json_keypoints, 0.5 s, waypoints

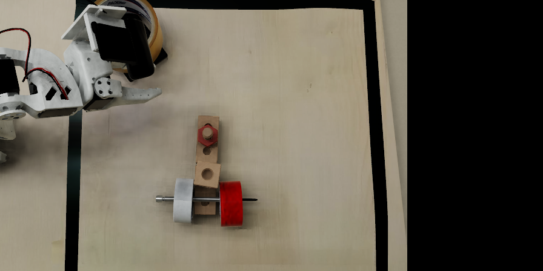R 219 55 79, 76 21 -62, -26 96 0, 24. Camera 286 -73 549, -1 14 -99, 100 1 -1
{"arm": {"points": [127.9, 30.4, 153.1, 224.7, 34.3, 79.0, 213.2, 76.5, 79.1]}}

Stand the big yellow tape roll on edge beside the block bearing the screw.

{"arm": {"points": [130.2, 49.1, 182.6, 212.0, 58.2, 92.5, 195.7, 98.9, 92.5]}}
